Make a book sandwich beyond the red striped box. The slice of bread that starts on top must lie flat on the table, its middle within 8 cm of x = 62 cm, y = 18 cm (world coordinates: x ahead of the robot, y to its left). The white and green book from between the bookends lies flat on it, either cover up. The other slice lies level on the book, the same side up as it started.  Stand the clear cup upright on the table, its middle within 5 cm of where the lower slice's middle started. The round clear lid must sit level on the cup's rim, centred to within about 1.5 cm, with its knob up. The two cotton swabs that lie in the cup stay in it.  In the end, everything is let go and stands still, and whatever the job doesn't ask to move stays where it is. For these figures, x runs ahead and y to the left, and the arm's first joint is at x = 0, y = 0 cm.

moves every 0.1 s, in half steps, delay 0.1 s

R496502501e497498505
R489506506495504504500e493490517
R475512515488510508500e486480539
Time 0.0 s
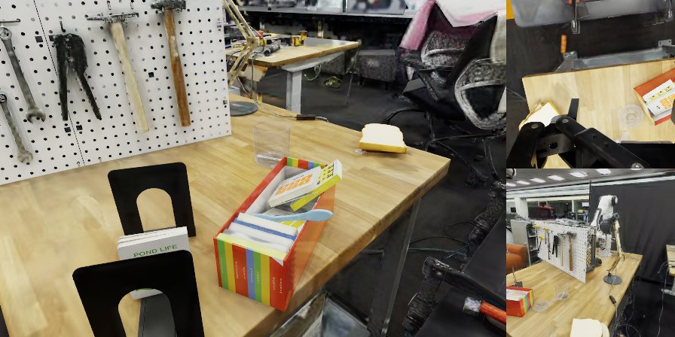C529 R578496377502600494418498442088e642415282

R460522524481518513500e473468564
R442530541474526517500e460458594
R429542558470534517500e443452620
R424556574465542516500e424450644
R424572593462550513500e405456663
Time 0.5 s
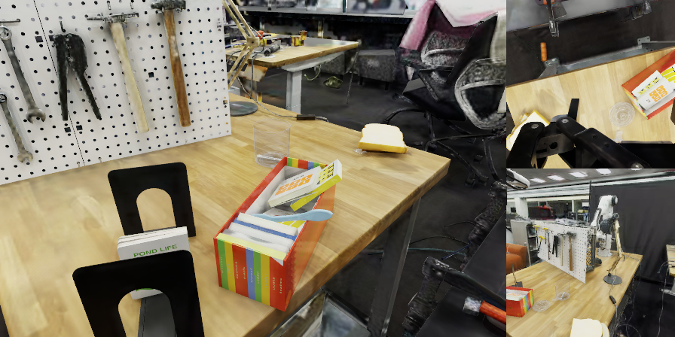C529 R572501381492598482413484454088e638411292

R429588610463558508500e387466673
R440606628465564501500e370482679
R455622644468570494500e356500679
R474638656475572487500e344520675
R497648666482574479500e334540666
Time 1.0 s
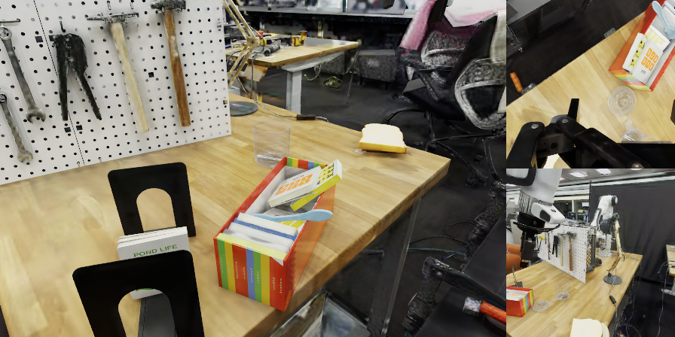C529 R563518399477591467404473493088e620407319

R518654673489574474500e332560654
R541652678497574467500e331578637
R559644683506570462500e329594619
R570628677514562459500e335606600
R574610669520554459500e346612581
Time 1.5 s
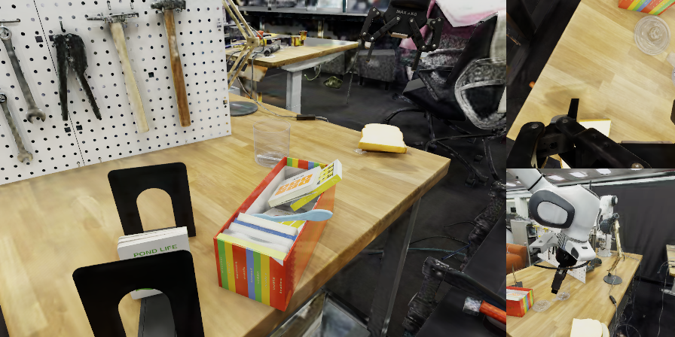C529 R570544427476593473408487538088e595416343

R574588659524546458500e361614564
R568566646525538462500e377612548
R559546630526532466500e394604536
R548530612526526470500e413592525
R536518589521518476500e431576515
